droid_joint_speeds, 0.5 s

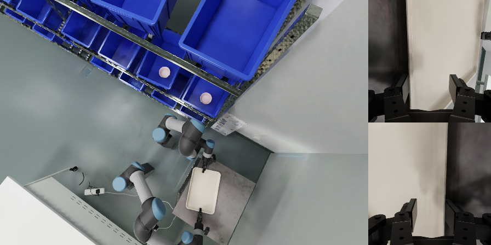R joints -188 -41 71 -90 -54 -43, 684 -62 27, -31 64 -70, 30 -64 -71, 32. L joints -173 -54 131 -194 -143 -32, 495 246 39, 36 -76 -54, 23 -48 84, 46. Camera 256 268 1509, -11 15 -98, 79 61 0

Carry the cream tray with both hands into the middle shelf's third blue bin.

[0.00, 0.00, 0.00, 0.00, 0.00, 0.00, 1.00, 0.01, 0.00, 0.00, -0.01, -0.02, 0.00, 1.00]
